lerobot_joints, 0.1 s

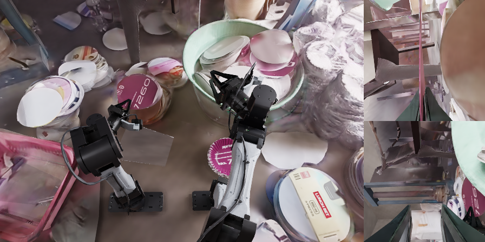R joints -21 50 43 7 -56 90, 302 -122 358, 82 57 0, -1 1 -100, 35. L joints 28 97 19 71 52 101, 362 194 147, 91 -41 -6, -1 13 -99, 4. Camera -157 -16 884, 50 -1 -86, -2 -100 0
{"right_j1.pos": -21.0, "right_j2.pos": 50.3, "right_j3.pos": 43.0, "right_j4.pos": 6.8, "right_j5.pos": -55.9, "right_j6.pos": 90.3, "right_grip.pos": 36, "left_j1.pos": 27.8, "left_j2.pos": 96.5, "left_j3.pos": 19.2, "left_j4.pos": 71.5, "left_j5.pos": 51.8, "left_j6.pos": 101.2, "left_grip.pos": 4}

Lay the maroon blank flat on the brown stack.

{"right_j1.pos": -21.0, "right_j2.pos": 50.3, "right_j3.pos": 43.0, "right_j4.pos": 6.8, "right_j5.pos": -55.9, "right_j6.pos": 90.3, "right_grip.pos": 36, "left_j1.pos": 28.6, "left_j2.pos": 100.8, "left_j3.pos": 17.0, "left_j4.pos": 75.2, "left_j5.pos": 51.0, "left_j6.pos": 102.1, "left_grip.pos": 0}
